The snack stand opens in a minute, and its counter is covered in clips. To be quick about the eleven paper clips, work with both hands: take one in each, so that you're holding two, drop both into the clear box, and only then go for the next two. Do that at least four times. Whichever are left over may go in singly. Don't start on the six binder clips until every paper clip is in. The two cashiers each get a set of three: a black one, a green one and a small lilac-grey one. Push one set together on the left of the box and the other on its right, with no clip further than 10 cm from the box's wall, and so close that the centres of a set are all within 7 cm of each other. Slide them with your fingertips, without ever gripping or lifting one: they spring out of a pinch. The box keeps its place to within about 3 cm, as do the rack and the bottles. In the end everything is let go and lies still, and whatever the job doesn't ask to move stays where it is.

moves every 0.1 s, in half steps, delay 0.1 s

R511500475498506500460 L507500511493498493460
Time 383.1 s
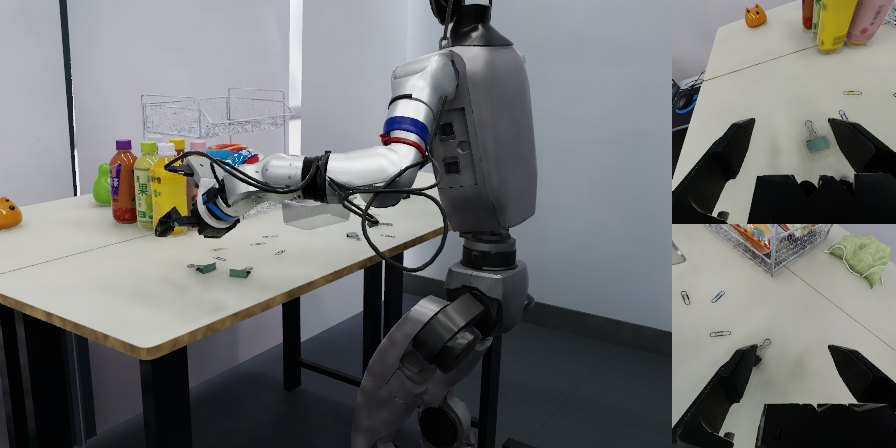C515 R535577661425566509496482598082e584538614 L439576515437554556574520565082e514546485

R525502451494512499460 L513502520486494486460
R527494431492516501463 L518506529481492477463
R517482432493518507482 L520508529479492475482
R514486439495516507493 L519508525483492478493
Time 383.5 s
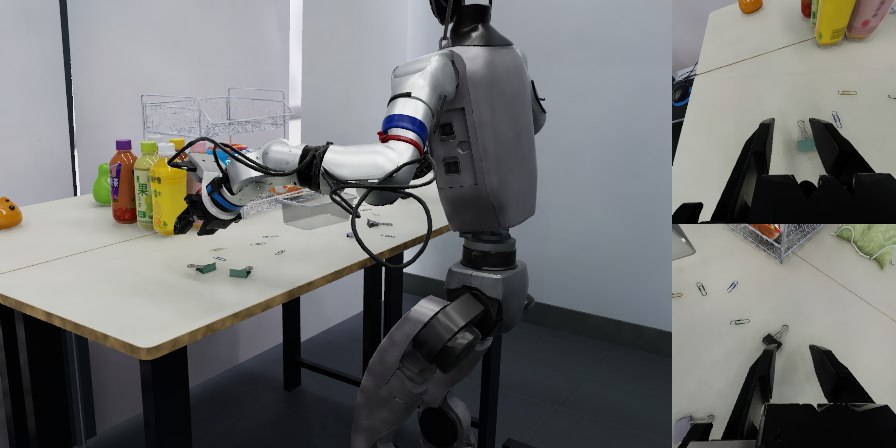C515 R541579652429569511503487599035e594540607 L441576518440563549573518566036e512545485

R518488440495516505500 L519510523483492476500
R526492439496518503500 L519512523483490474500
R528496441494518503500 L517512520483490476500
R526496441496518503500 L520516519485490474500
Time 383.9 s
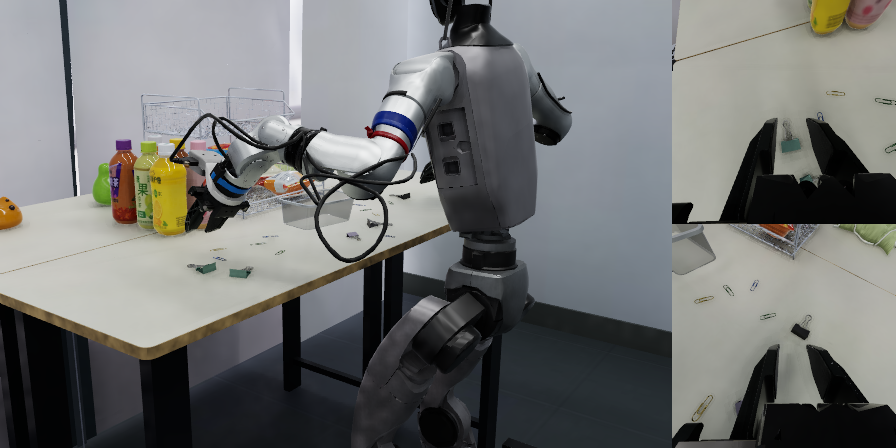C515 R546579641429569515513491599032e604541597 L444577524448575541572514567033e507544488

R531500437496518503500 L520518517485490474500
R530502439494516503500 L518516515485490476500
R530504441496516503500 L517518512485488474500
R530506443496516503500 L517520512489488474500
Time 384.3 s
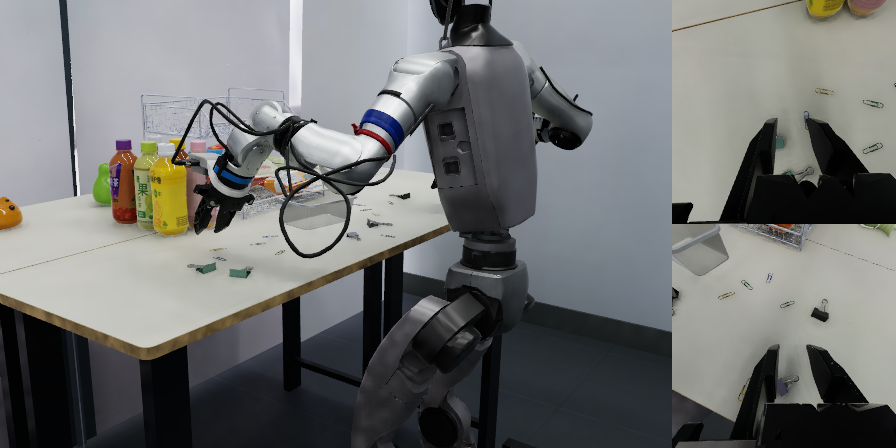C515 R551580630430568520523495597032e609541585 L447579528457584533571509570033e501543493

R529508447496514501500 L517520512491490475500
R521504462498510502500 L515518506492492481500
R518506468498508500500 L511514506492494485500
R518508470496508499500 L507512505494494487500
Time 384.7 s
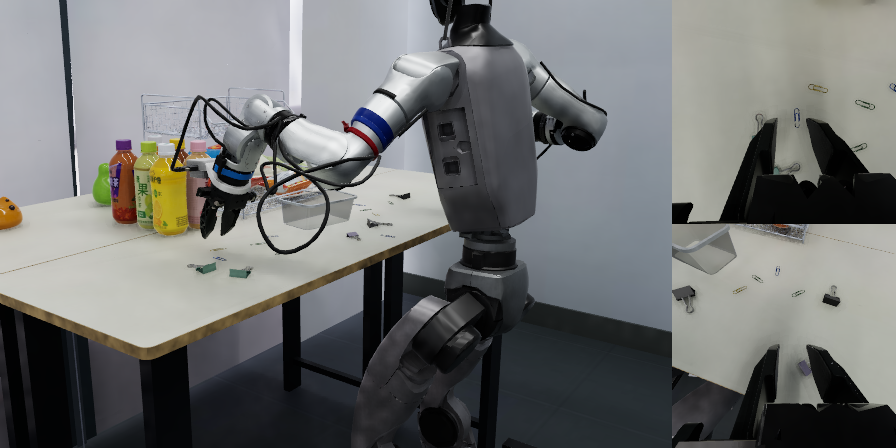C515 R555581622430568524531499595032e612540575 L449581530466590527568503574033e497543498

R516508472496506499500 L505508507495494489500
R513508476496506499500 L503508504497496492500
R513508478 L503506504497496492500
R513508478498504500500 L501504504497496494500
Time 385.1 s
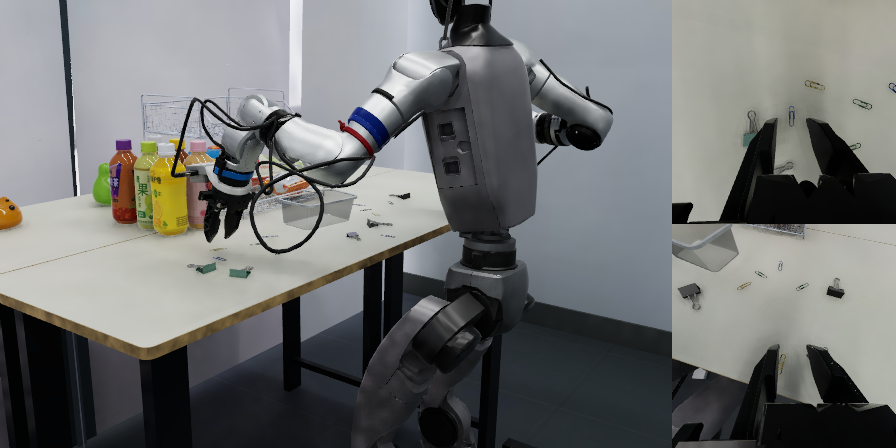C515 R556582618430567525534500594032e613539571 L450583531472593524566500575033e495543501

R513508478498504500500 L501502506499496494500
R513508478496506499500 L503504506499498494500
R513506481 L503502506
R510506487 L501500504
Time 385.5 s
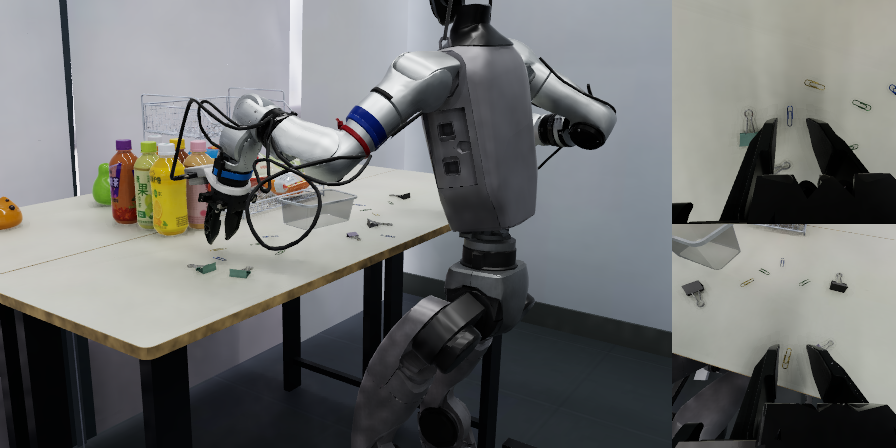C515 R558583615431567526536501593032e613538568 L451584532474594523564499577033e494542502

R507506491
R507506491 L496496499
R507504491 L496496499
R507504493 L496498499
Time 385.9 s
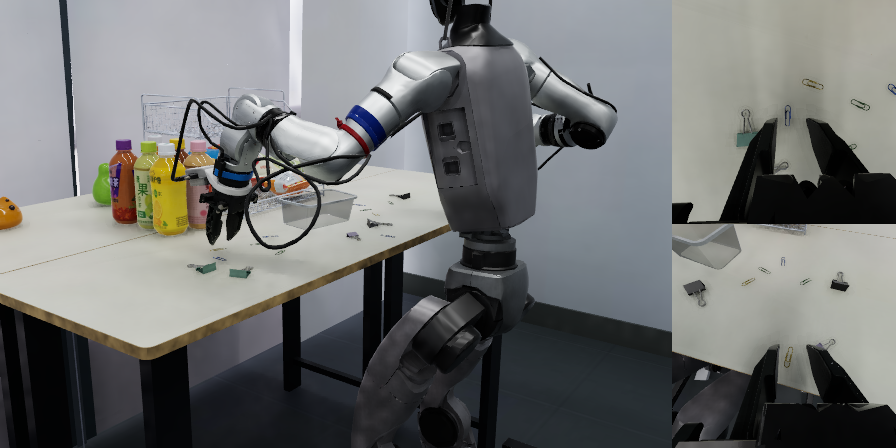C515 R558583615431567526536501593032e613538567 L451584532475594523564499577033e494542502

R507504495
R504504497
R503502496
hold
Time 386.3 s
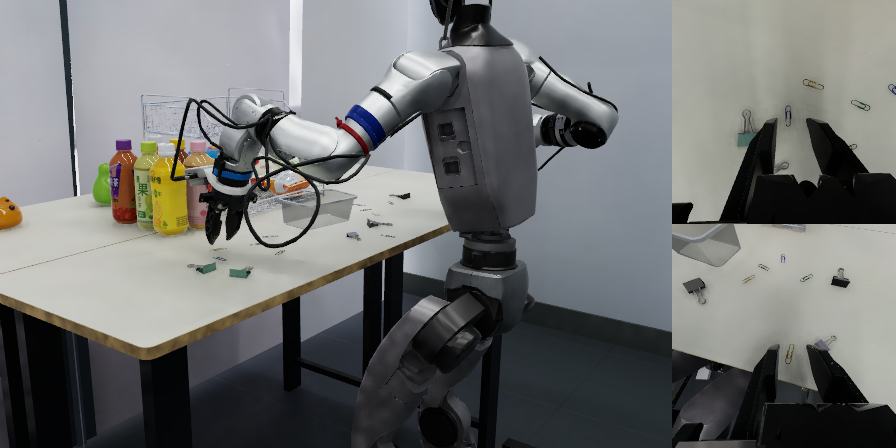C515 R559583614431568526537502593032e613538566 L451584532475594522564499577033e494542502

hold
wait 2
R502520498 L498522498
R505542495 L499544496
R504544497 L499546496
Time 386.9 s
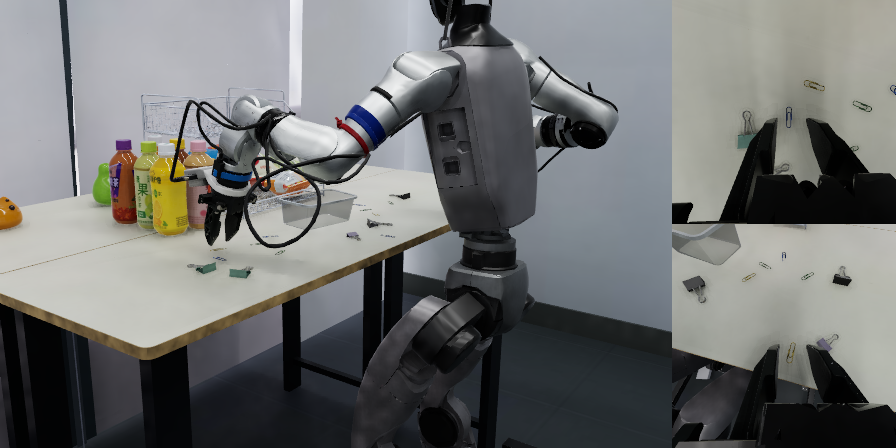C515 R559585614431568526537502593032e613538566 L451585532475594523564499577033e494542502

R502532498 L500536498
R500518500 L502522500
R500512500 L504518501
R498510500502500500490 L506514501500500498489
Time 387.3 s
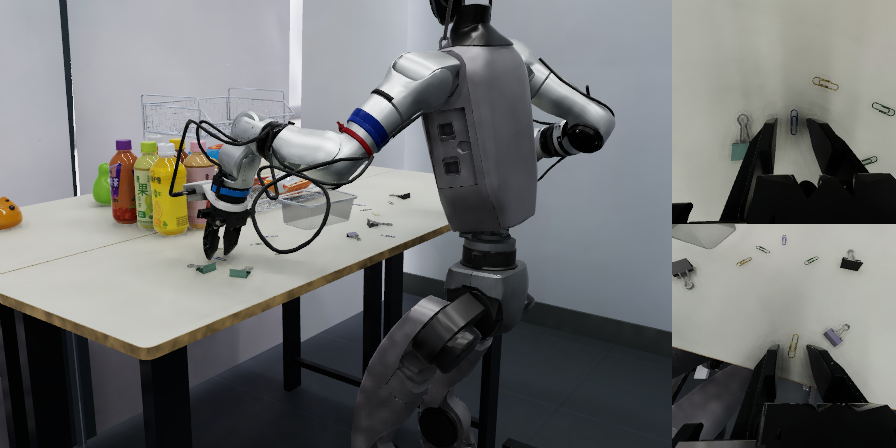C515 R559590613431568526537502593032e611540565 L450590532474594523564499577033e495543502

R500512500500500500490 L506516499498500498489
R504512501498502498473 L508514499499500496473
R506512501497502496478 L508514497499500496477e501496494
R510512501497504496491 L512514498499500494491e501498494
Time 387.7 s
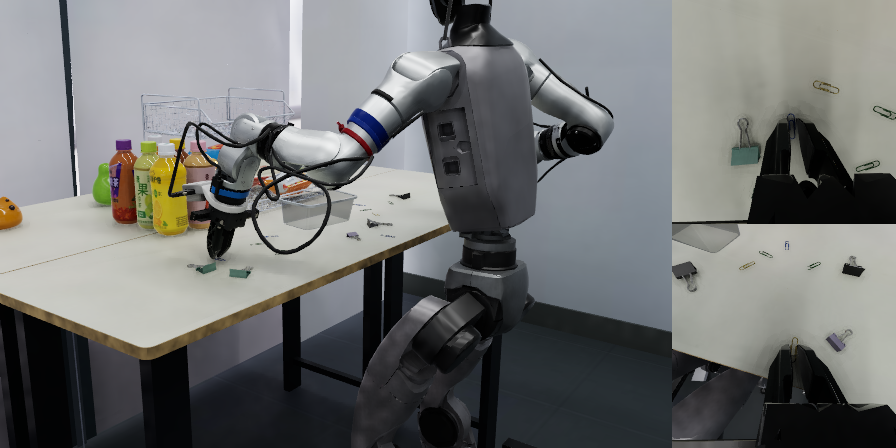C515 R558590613429566526536501593008e611540565 L449590532473593523564500577009e495543502

R510512501497504496494 L512514498499500494495
R510512499497502496494 L512514498499500494494
R510512499497504496494 L512514498499500496495
R508492499497502496494 L512496498
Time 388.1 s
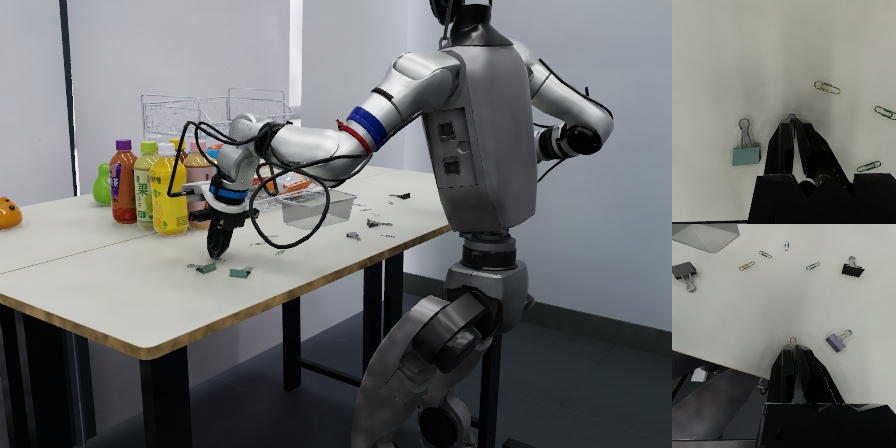C515 R558590613429566526536501593007e611540565 L449590532473593523564500577007e495543502

R508474499497502496494 L512476498
R500448498 L517450506
R480422499 L510428513
R480440499 L511448511
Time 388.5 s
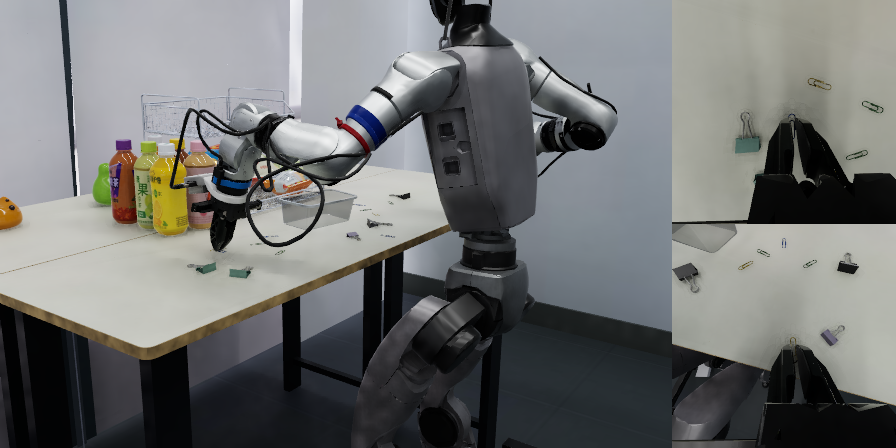C515 R559586613433569526537502593007e613538565 L450585532474594521564501577007e494541502

R488470498 L515478510503502494495
R494490501 L511500508
R496494501
R496494501
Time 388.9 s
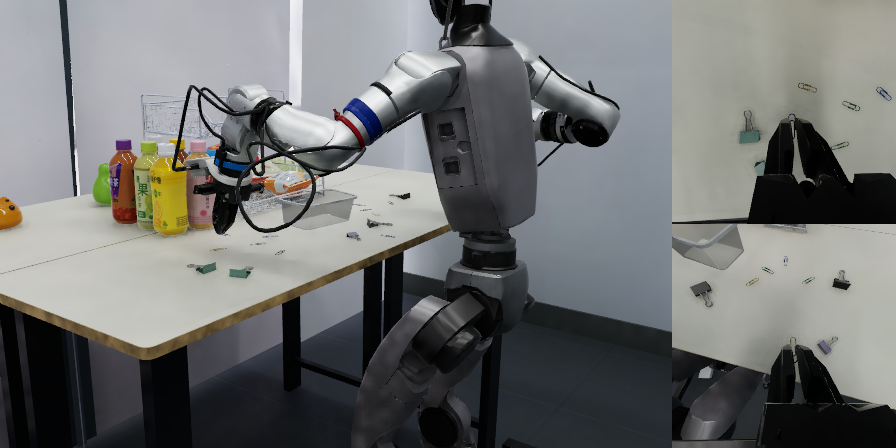C515 R558581613432569526538502593007e613537565 L451580533474594522565500576007e492538501

R496492501
R496494501
R496496499
hold
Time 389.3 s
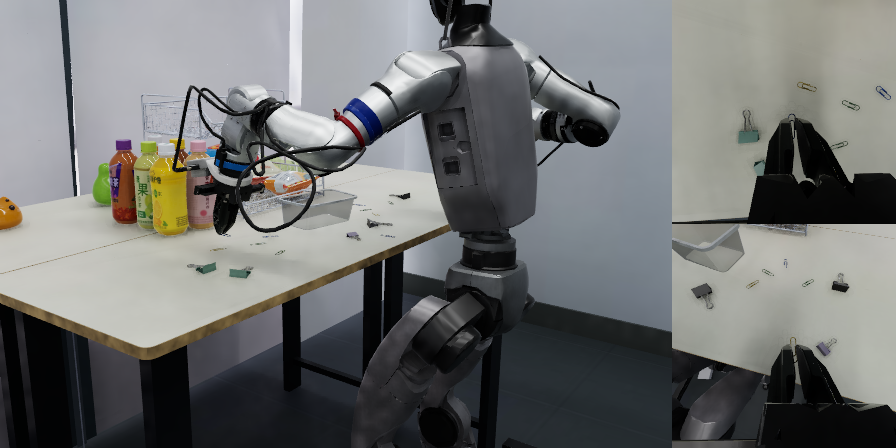C515 R558580613432568526537501593007e613537566 L452580533475594522565499576007e492538501

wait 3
R480498495500494500494 L510488515504512503495
R459496491500490500494 L520476533505524507495
R441492486500484500494 L532468551509536509495
R436490483498482498494 L539470558509540507495
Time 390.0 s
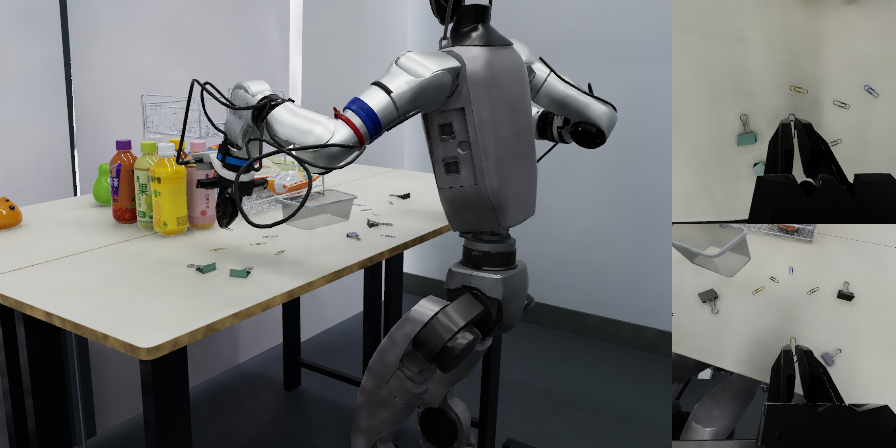C515 R553579612430567524533501594007e613539569 L453578537474593526571500571007e492537500

R434486481498480498494 L540470560511542508495
R434482479496480497494 L542470562511542508495e494470487
R436482477496482497494 L542470564513542508495e491466489
R438482480496482497494 L545474569516544504495
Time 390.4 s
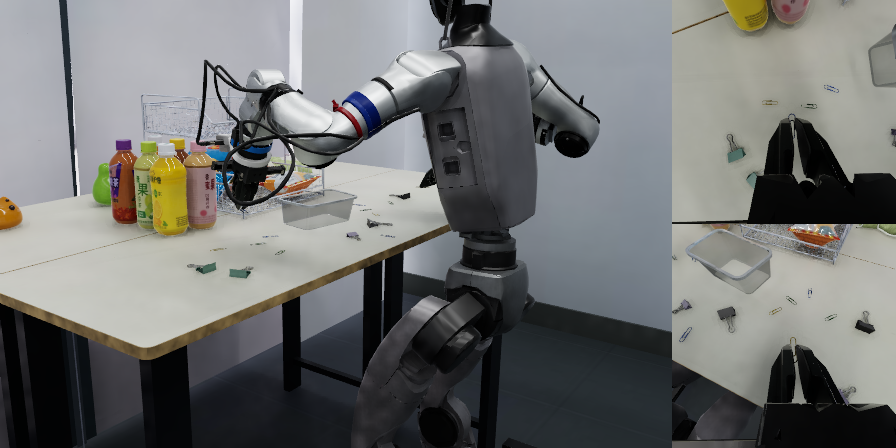C515 R540575610427567515521500598007e608544579 L459572546477590537586501552007e491534499

R438482478496480497494e450524572 L547480571516544502495
R438484480497480496494e442518573 L544478566514542504495
R438484478497480496494 L540482564514542504495
R438486478497480496494 L540484564514542504495
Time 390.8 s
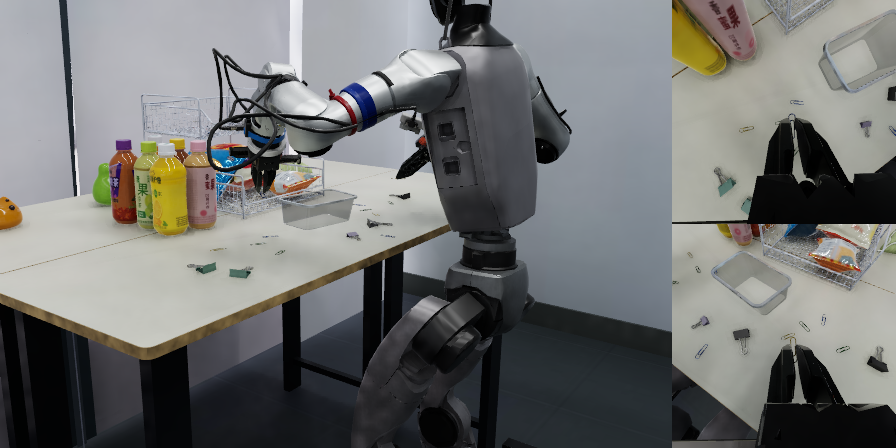C515 R527570607425566506508500600007e598549592 L467567558487586550596499528007e489530500

R440492480497482496494 L540488564514542502495
R438494482497482496494 L540488566516540502495
R436498483497480496494e429492547 L542494566516542500495
R434500483497480496494e435482546 L540498566516542500495
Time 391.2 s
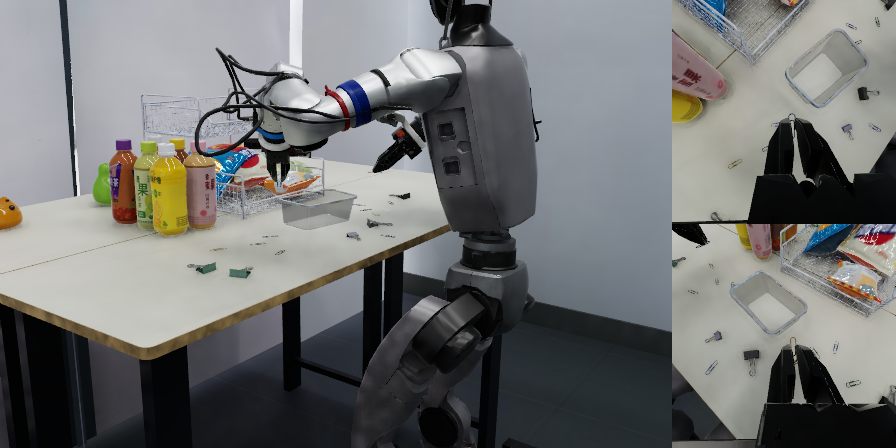C515 R515567604425566497496501600006e585551601 L474565569500581559600498503007e487529504

R432506483497480496494 L538506566514542500495
R428508482498480498494 L538514566514540500495
R431520487500482498494 L534524561514540500495
R439526492502484500494 L527530552514536498495
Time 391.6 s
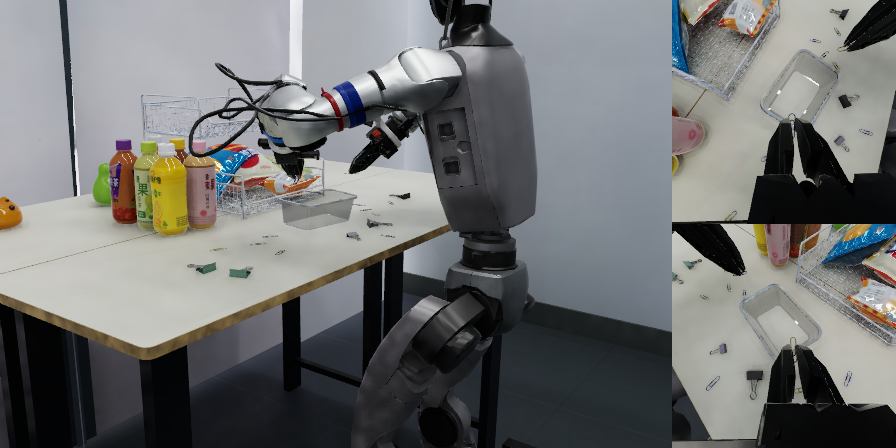C515 R504568600427567485483503598006e574548607 L482566581517575564597497478007e486531510

R454520496502488500494 L517524539510528499495
R462518499502490502494 L510524528510522501495
R467516502502492502494 L507524521508520501495
R469514502504492503494 L508524517508520499495
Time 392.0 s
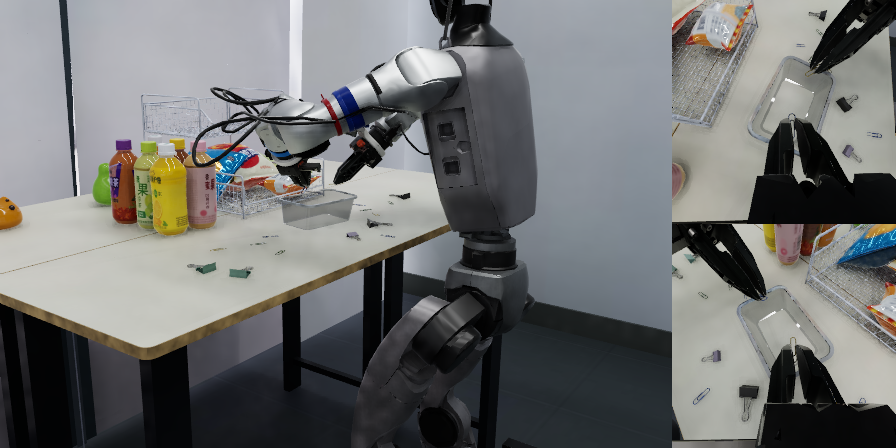C515 R497573599430568479475504597006e570547609 L485571587528571565592498462007e486534515

R471508502503492504494 L506522513506516499495
R473504503503494504494 L507516511506514499495
R477502503503496504494 L507514509504512499495
R477500503503496504514 L507514509504510499514
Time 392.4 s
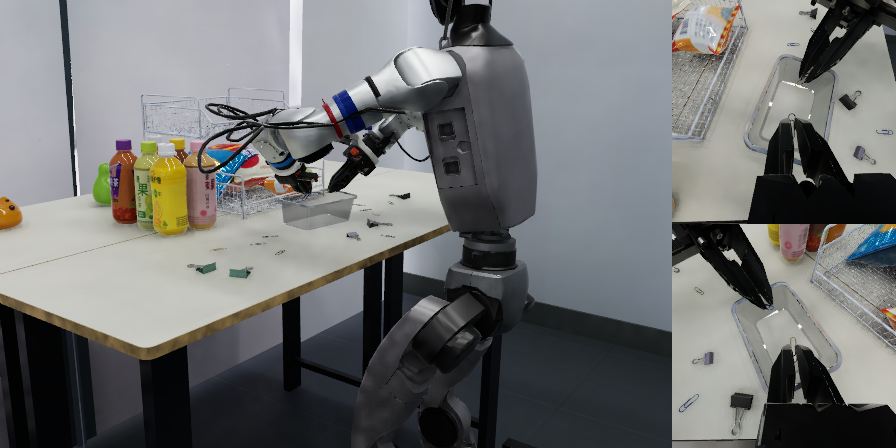C515 R494577598431568476471504596006e568547609 L486575588534569564589498454007e487536518

R479500503503496504514 L505514507504510499514
R477500503503494504511 L505514507504512499511
R481496506503496504500 L505512505504508499500
R483492506503498504500 L505506505
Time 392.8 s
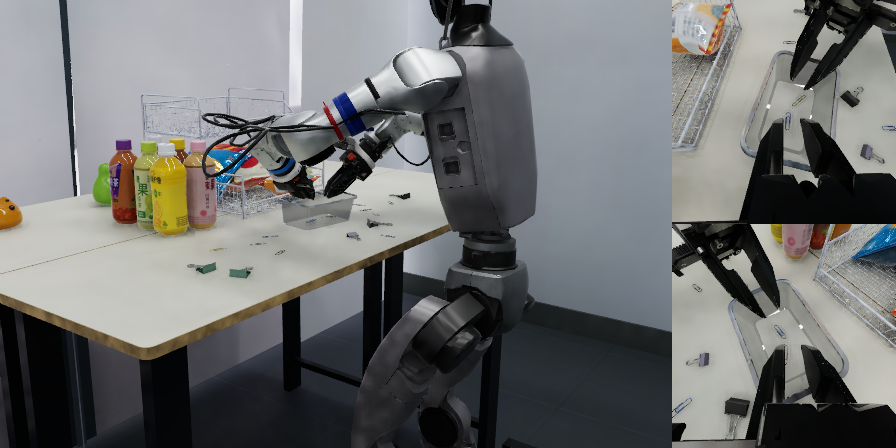C515 R493579598431568475469504595019e567547609 L486578589538567563586498450019e488537519

R485488504 L507498505
R487486504 L505498505
R487486506503500504500 L505498505
R487486506503500504500 L504498503
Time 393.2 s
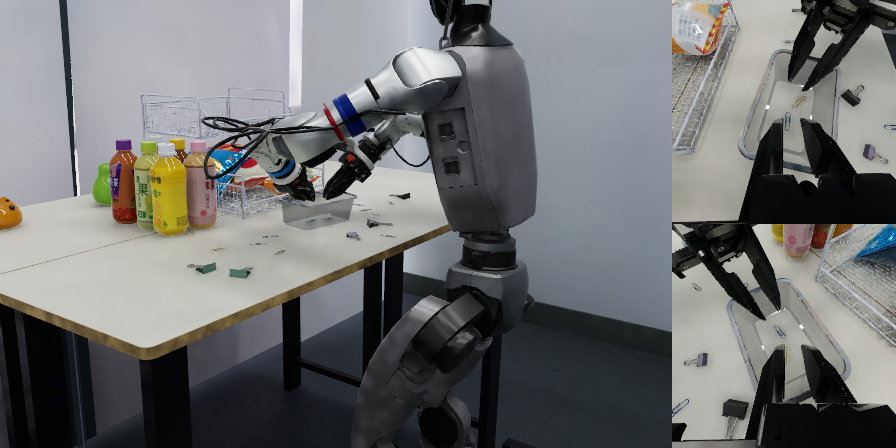C515 R492579597431568474468504595020e566547609 L486579589539567563586498449019e488538520

R489488507
R494492503
R498496502
hold
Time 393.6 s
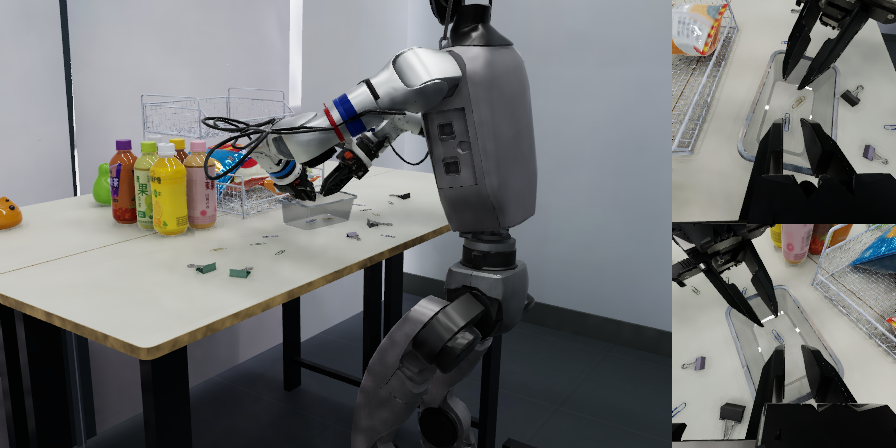C515 R491578598430567475468502595020e566546609 L486579589539567563586498448019e488538520

hold
R509486509503496494512 L498476488498496502512
R520472517504492488512 L494454473496492501512
R531464524504488484506 L489456448494488501507
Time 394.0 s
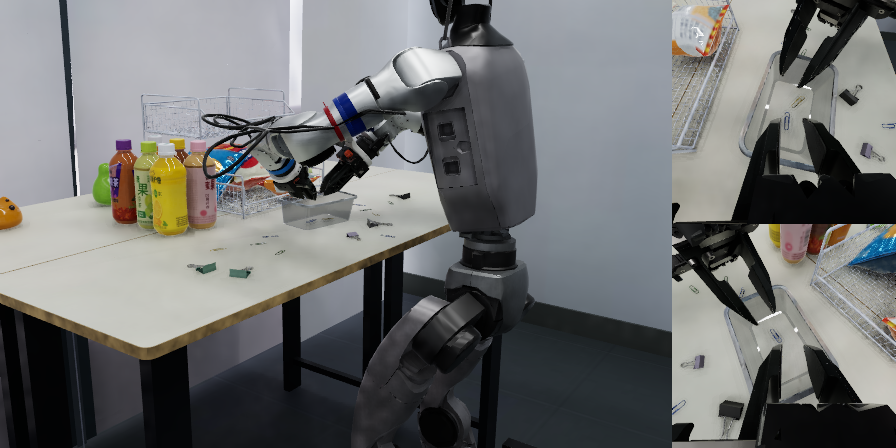C515 R492576600432569475467501595028e566545610 L486577588538568563586499449027e488537518

R539468525502488484500 L487468434494486501500
R535476523502488486500 L488480436496488501500
R537486525504488486500 L488492438498488502500
R540494530504488486500 L486504436498488502500
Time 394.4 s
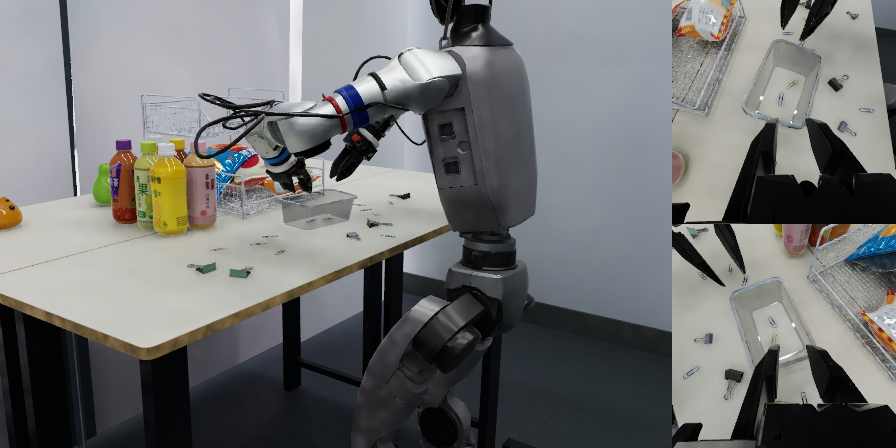C515 R498571605439575473461501592031e567538616 L483572576532571563590498456031e488532507

R540500532504488486500 L484508437498488502500
R536510531506488487500 L484512439498490502500
R536522535508490485500 L480518435497488504500
R534526535508490487500 L480520437497488504500
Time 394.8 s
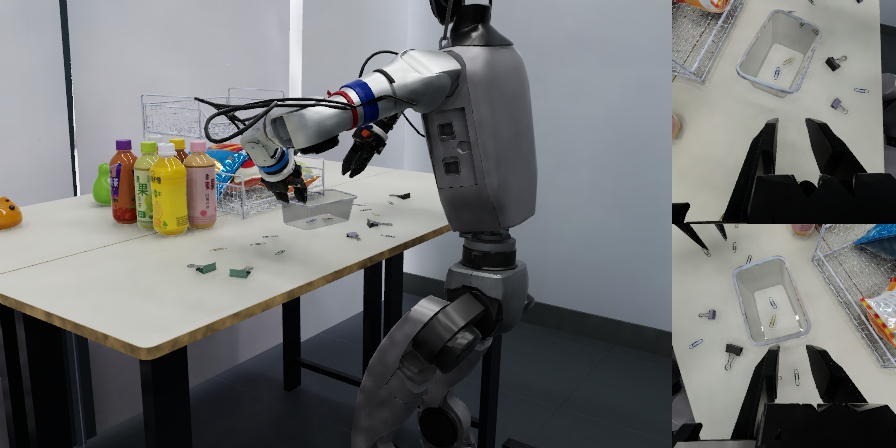C515 R504571610448580471454502589031e570532619 L481575564528573562593497462031e491530497

R530532532508490487500 L480520441497488504500
R526536530508490487500 L479520443497488504500
R523536527508492489500 L477520445497488504500
R519526523507496491500 L481514459497490504500
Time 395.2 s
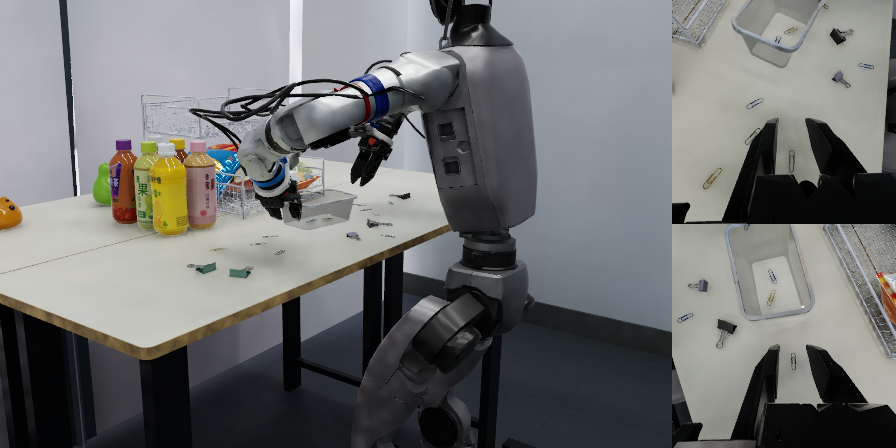C515 R509577614456585471448502585031e571531619 L479580553523575562595497468031e494527491

R515522520505496493500 L482510465497490504500
R514522516505496493500 L484510468498492502500
R510520515505498495500 L486512470498492502500
R507516511 L485510474498492502500
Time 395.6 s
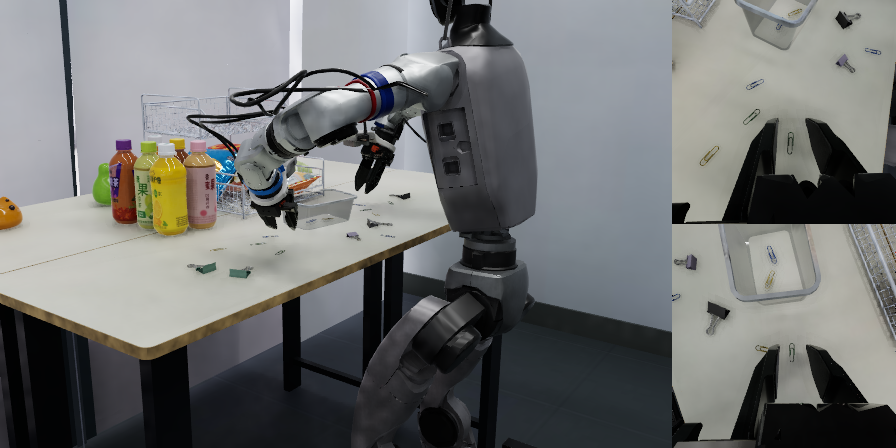C515 R512581616461588472445502584031e571531619 L477582547520576562596498471031e496526488

R505514511503498496500 L487508474496494501500
R507514509 L487506476496494501500
R509514509503500494500 L489508476496494501500
R507510509503500496500 L489508474496494499500
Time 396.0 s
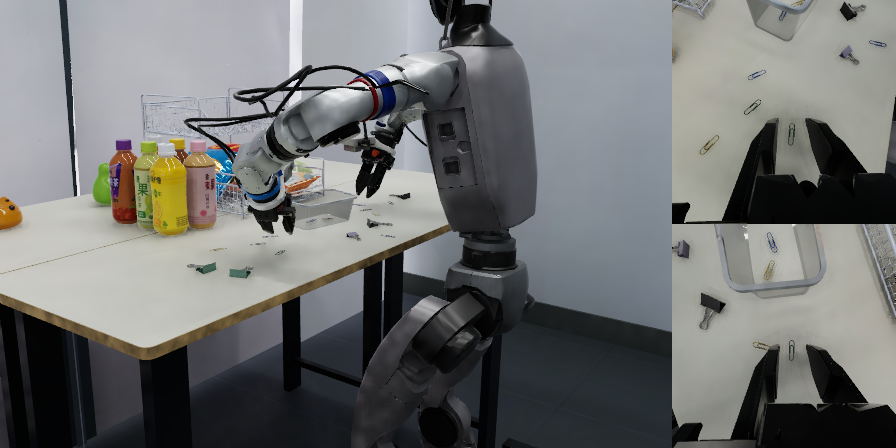C515 R512583617463589472444502582031e571531619 L476583545518577562596499473031e497526488

R507510509 L491506479498494500500
R503506506 L490504483498494502500
R501504506 L494502487
R501502506 L493502491
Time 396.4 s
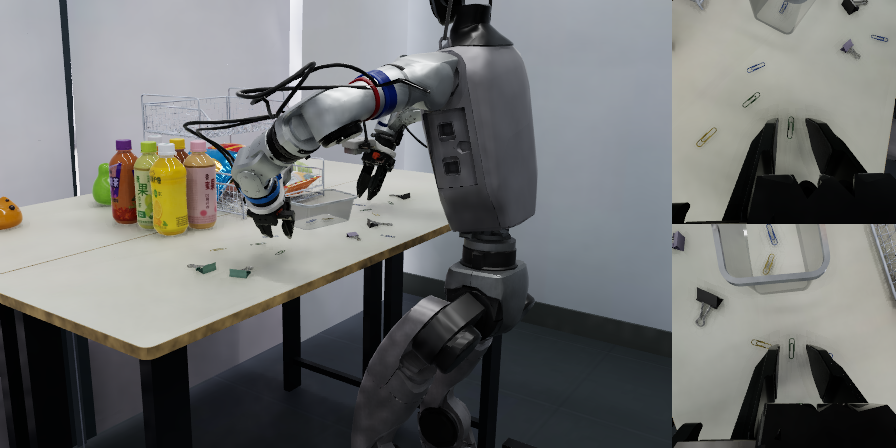C515 R513584617464589473443502582031e571532619 L476584543517577562597499474031e497526487

R503502506 L495500491
R501500504 L495502491
R501500504 L495502493
R501500504 L497502496
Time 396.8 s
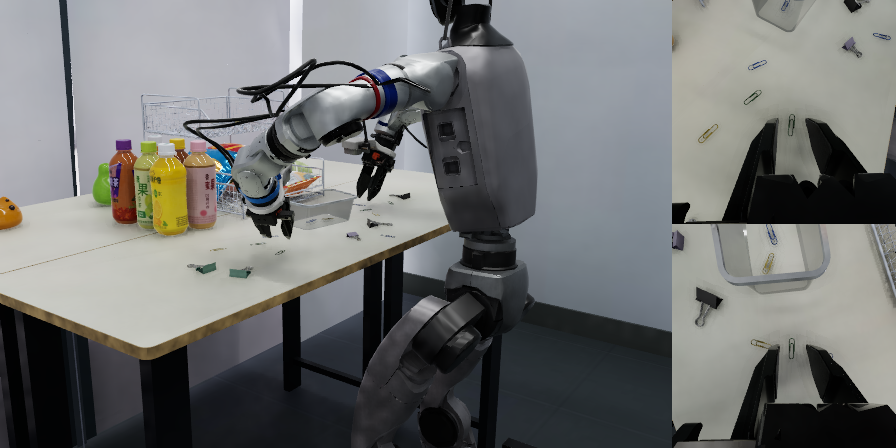C515 R513585617464589473443502582031e570532619 L475584542516577561597499475031e497525487

R501500504 L499502496
R501500504 L498500498
hold
hold
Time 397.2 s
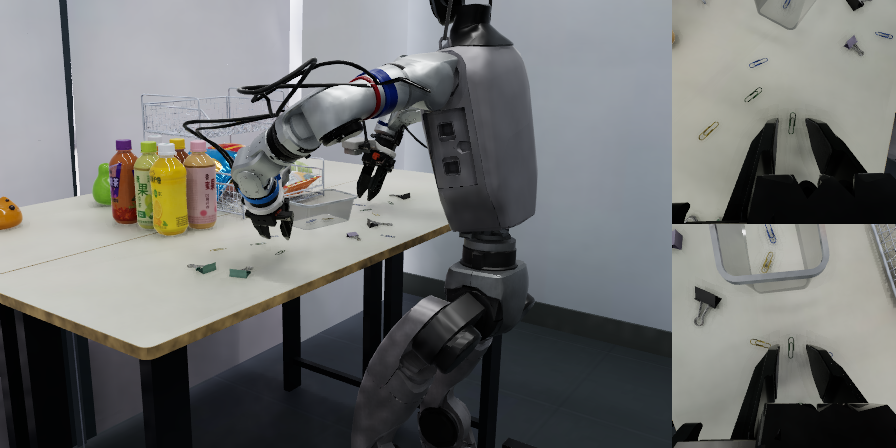C515 R513585618464589473444502583031e570532619 L475585541516577561597499476031e497525487

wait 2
R504518503 L500516498
R507536505 L503532496
R506538503 L505536495
R504530499 L507534493
R501520496 L507524495
